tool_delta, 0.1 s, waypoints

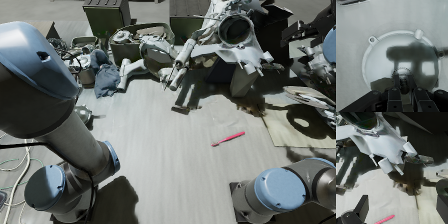R 405 320 497, 1 85 52, 100 0 -2, 88. L -453 679 503, 0 100 0, 100 0 -1, 13. Camera 773, 1 81 59, 100 -1 0

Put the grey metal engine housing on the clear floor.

L500500520499501500487
